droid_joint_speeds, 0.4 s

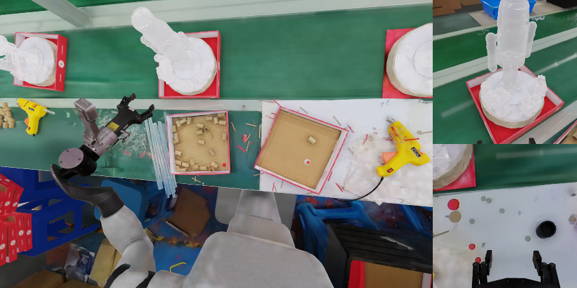R joints 44 99 -80 -78 83 21 23, 355 -635 103, 53 1 -85, 1 -100 0, 61. L joints 23 26 -46 -110 -3 37 -65, 361 438 154, 76 -30 -58, -37 -93 0, 71. Camera 324 51 762, -9 19 -98, 14 -97 -20

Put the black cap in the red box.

[-0.06, -0.44, -0.10, 0.77, 0.25, -0.16, 0.02, 0.12, 0.00, 0.00, 0.00, 0.00, 0.00, 0.00, 0.00, 0.00]
